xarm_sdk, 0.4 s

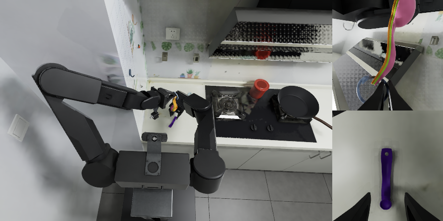R 487 -86 50, -40 19 -89, 44 90 0, 45. L 337 -60 531, 51 -77 -39, 70 63 -34, 6. Camera -185 -45 1271, 51 1 -86, 5 -100 1
right.set_servo_cartesian([487.5, -85.8, 49.6, -179.8, -26.5, 154.0])
right.set_gripper_position(382)
left.set_servo_cartesian([336.9, -59.6, 531.3, -139.3, 58.7, 168.6])
left.set_gripper_position(47)

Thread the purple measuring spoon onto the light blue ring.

right.set_servo_cartesian([478.9, -82.2, 28.8, -180.1, -27.3, 153.9])
right.set_gripper_position(391)
left.set_gripper_position(0)
